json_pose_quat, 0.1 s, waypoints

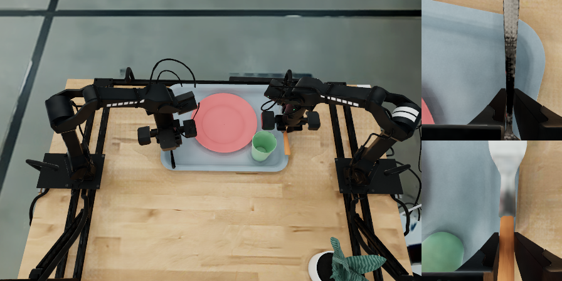R 148 -225 77, -3 0 -100, 1 -100 0, 12. L 92 171 74, -22 -4 -97, -19 98 0, 5. Camera -318 30 1043, 40 0 -92, 2 -100 0
{"right": {"position": [0.148, -0.225, 0.077], "rotation": [0.001, -1.000, -0.007, 0.015], "gripper": 0.012}, "left": {"position": [0.092, 0.171, 0.074], "rotation": [0.111, 0.097, -0.989, 0.011], "gripper": 0.005}}

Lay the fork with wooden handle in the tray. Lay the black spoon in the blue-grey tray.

{"right": {"position": [0.200, -0.200, 0.053], "rotation": [-0.001, -1.000, -0.019, 0.008], "gripper": 0.000}, "left": {"position": [0.141, 0.161, 0.047], "rotation": [0.110, 0.032, -0.993, 0.001], "gripper": 0.000}}
